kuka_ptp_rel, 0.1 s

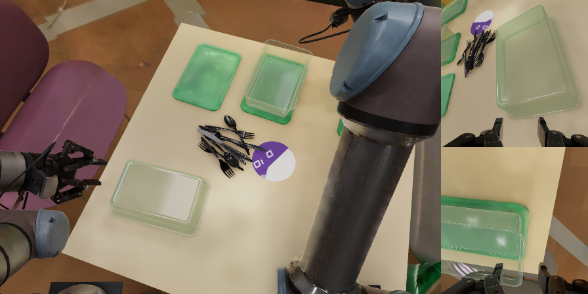R joints 78 -48 71 -97 -125 101, 662 -466 101, -35 -52 -78, 92 -35 -17, 46. L joints 89 -99 156 -166 -124 292, 317 283 93, 28 -55 -79, -81 31 -50, 45. Camera 67 -5 769, 42 -1 -91, -1 -100 0

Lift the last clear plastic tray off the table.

R: PTP_REL {A1 1.17, A2 -0.78, A3 1.50, A4 -1.77, A5 0.06, A6 0.37}
R: GRIP(45.9)
L: GRIP(45.9)
